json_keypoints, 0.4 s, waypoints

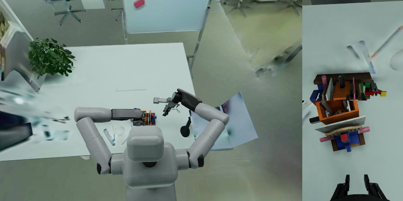R 448 -144 109, 2 30 -95, 97 -25 -6, 31. L 371 63 121, 26 0 -97, 3 100 0, 25. Camera -170 4 1345, 51 -3 -86, -6 -100 0
{"right": {"points": [445.6, -179.4, 223.7, 422.9, -137.4, 110.7, 472.3, -150.2, 107.6]}, "left": {"points": [339.5, 63.5, 236.7, 371.1, 85.6, 120.8, 369.9, 40.6, 120.6]}}

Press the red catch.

{"right": {"points": [445.4, -179.6, 223.5, 422.2, -137.3, 110.6, 472.6, -150.4, 107.4]}, "left": {"points": [341.7, 77.8, 281.9, 379.0, 95.8, 168.0, 379.8, 60.9, 168.1]}}
